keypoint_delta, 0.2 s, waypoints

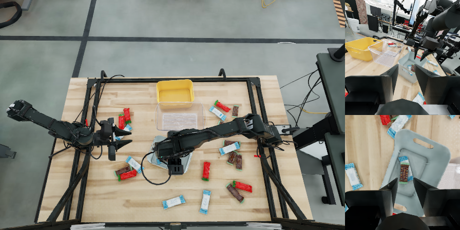R -15 934 208, -26 97 1, -4 -2 100, 34. L -198 862 274, 95 26 15, 21 -23 -95, 34. Camera 1033, -1 91 40, 100 1 0

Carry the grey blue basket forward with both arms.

R506493498510503506497499495 L516491493493526516485531502
